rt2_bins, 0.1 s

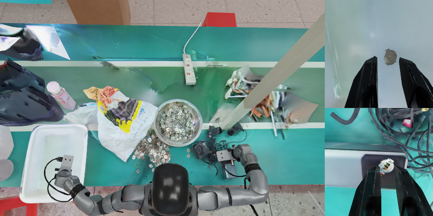R 194 -306 66, -3 10 -99, 99 16 -1, 16. L 103 533 37, 33 38 -86, -4 -91 -41, 25. Camera 26 46 1149, 37 0 -93, 4 -100 2

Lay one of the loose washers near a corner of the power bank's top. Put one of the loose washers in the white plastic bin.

0 128 128 128 129 128 128 157 129 129 129 128 128 128 176
